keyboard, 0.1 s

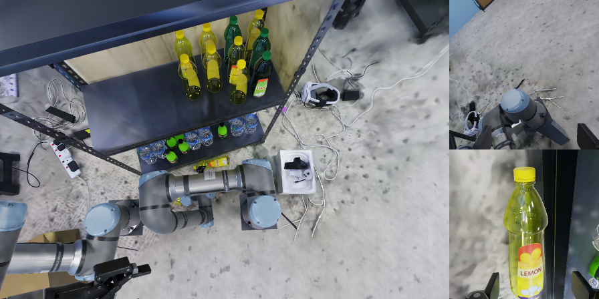R -126 1539 261, 28 72 63, -15 -62 77, 75. L -164 539 -149, 77 64 7, -29 45 -84, 87. Camera 1677, 0 97 26, 100 0 0

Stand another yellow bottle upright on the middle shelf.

R> x1
